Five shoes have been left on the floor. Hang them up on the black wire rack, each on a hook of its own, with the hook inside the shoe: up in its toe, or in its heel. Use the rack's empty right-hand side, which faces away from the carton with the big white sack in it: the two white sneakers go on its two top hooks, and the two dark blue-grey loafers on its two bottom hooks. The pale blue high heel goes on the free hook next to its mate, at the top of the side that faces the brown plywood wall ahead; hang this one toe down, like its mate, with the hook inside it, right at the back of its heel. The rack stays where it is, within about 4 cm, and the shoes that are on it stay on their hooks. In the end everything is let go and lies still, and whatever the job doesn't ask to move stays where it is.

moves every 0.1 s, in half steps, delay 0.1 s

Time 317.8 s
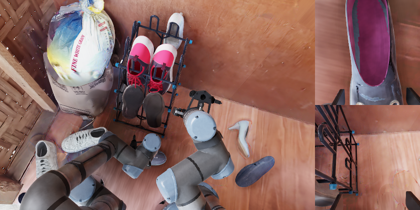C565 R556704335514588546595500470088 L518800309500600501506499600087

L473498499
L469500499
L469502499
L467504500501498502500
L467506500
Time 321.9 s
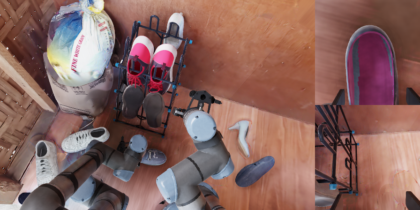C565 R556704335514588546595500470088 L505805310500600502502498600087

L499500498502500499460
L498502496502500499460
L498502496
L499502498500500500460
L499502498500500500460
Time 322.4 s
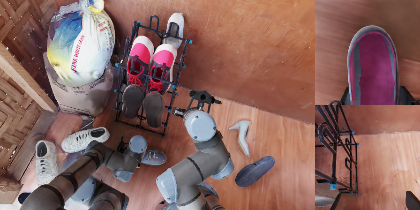C565 R556704335514588546595500470088 L505805309501600503502497600072

L499502498498500501460
L499502498498500501460
L499476498
L499448498
L495414504487502491490
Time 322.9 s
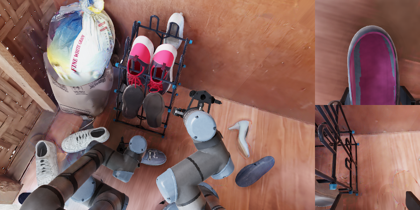C565 R556704335514588546595500470088 L504805309500600503502497600072

L494388511478504479490
L493378514467506467490
L493376514462506456490
L498376514464506448490
L500374515466504443490
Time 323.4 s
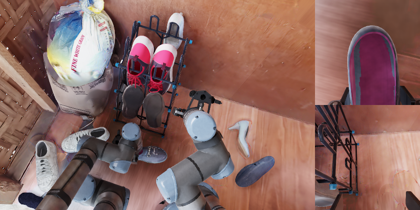C565 R556704335514588546595500470088 L503790310511599490505510599072

L505372515470502439490
L508368514473500435490
L511362510475500435490
L514358507476498432490
L519352503478498433490
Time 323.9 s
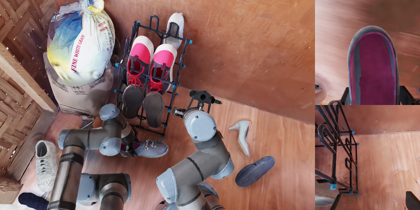C565 R556704335514588546595500470088 L504771312540587473512524596072

L522346501478496433490
L526340499478496433490
L529336500478496433490
L532332503480494432490
L534326507480492432490
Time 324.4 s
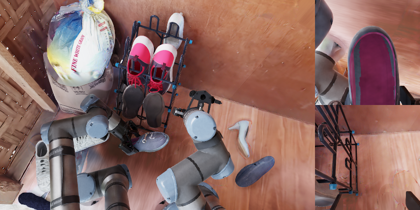C565 R556704335514588546595500470088 L507748311567564464521530593072

L537322510480490432490
L539318513482488431490
L539312518483488433490
L529356515486490449490
L530354517486490449490
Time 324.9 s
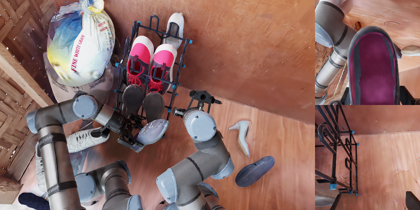C565 R556704335514588546595500470088 L513722312587533462528531591072

L531348519486488449490
L536330521483486444490
L537314523482482440490
L529354520486486454490
L529348520484484455490
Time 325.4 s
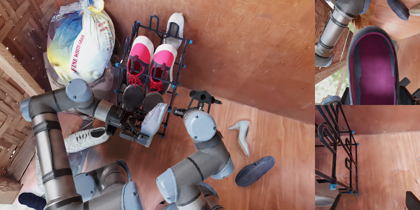C565 R556704335514588546595500470088 L518698314594504466531530590072

L523342522484480455490
L521324523480474452490
L509310525478468451490
L503352521482474464490
L492348521482470464490
